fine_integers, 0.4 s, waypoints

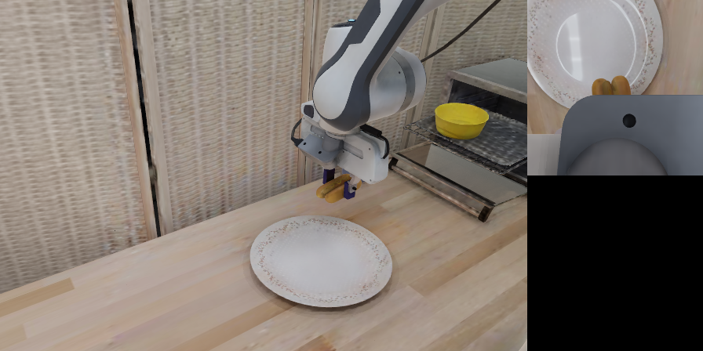R 447 -6 125, -2 -1 -100, 100 0 -2, 48. Camera -91 517 566, 73 -47 -50, -54 -84 1
44723,-580,12460,-22193,-22142,256,4774

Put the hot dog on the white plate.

44972,5734,8074,-22293,-22193,86,4284
